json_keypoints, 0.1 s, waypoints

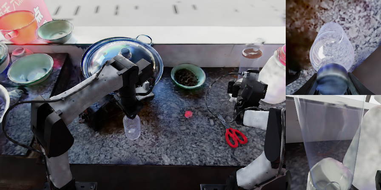R 435 -443 168, 88 -44 -20, -38 -89 25, 97. L 255 74 181, 0 -1 -100, -79 -62 1, 34. Camera -116 9 791, 60 2 -80, 2 -100 -1
{"right": {"points": [329.8, -390.7, 192.3, 457.5, -391.1, 153.4, 412.5, -495.0, 183.0]}, "left": {"points": [255.8, 74.3, 301.5, 234.2, 57.1, 181.7, 276.6, 90.1, 181.3]}}

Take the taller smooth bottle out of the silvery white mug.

{"right": {"points": [352.3, -401.9, 184.8, 478.9, -401.0, 141.8, 435.4, -506.0, 173.1]}, "left": {"points": [255.4, 74.5, 301.1, 238.1, 59.2, 181.2, 273.4, 86.7, 181.0]}}
